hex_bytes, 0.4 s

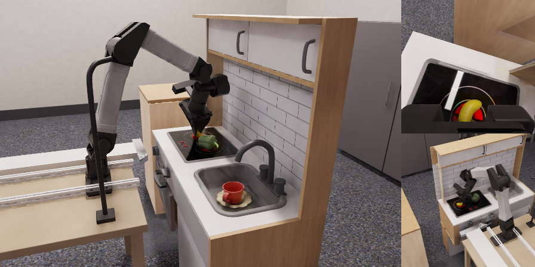R -13 409 1084, -21 82 54, 84 -13 52, 16. Camera 491, 0 36 93, 100 0 0

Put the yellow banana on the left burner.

806801802802803801FFF
